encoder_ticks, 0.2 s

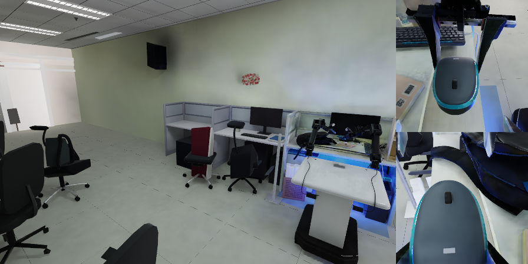R joints 22 109 90 -26 -51 -43, 411 -14 227, 14 87 -46, 99 -13 5, 59. L joints -8 120 118 -73 63 76, 417 88 262, -3 -90 -44, -100 4 0, 88. Camera -2638 73 901, 79 56 -24, 58 -82 0
2300,3289,3070,1749,1472,1559,59,1954,3412,3387,1218,2766,2916,88

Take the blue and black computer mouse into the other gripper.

2300,3289,3070,1749,1472,1558,18,1921,3392,3323,1324,2756,2846,88
